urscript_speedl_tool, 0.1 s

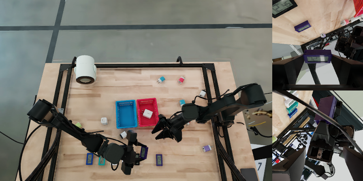R 83 868 173, -87 12 -48, 26 -72 -64, 48. L 25 902 97, 90 43 1, 17 -38 91, 57. Camera 1031, -1 91 42, 100 1 0

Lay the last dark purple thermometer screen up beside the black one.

speedl(in_tool([-0.029, -0.026, -0.036, 0.06, -0.07, 0.02]), a=5) # right
rq_move(97) # right
speedl(in_tool([0.027, -0.033, 0.034, 0.12, 0.46, -0.25]), a=5) # left
rq_move(118) # left
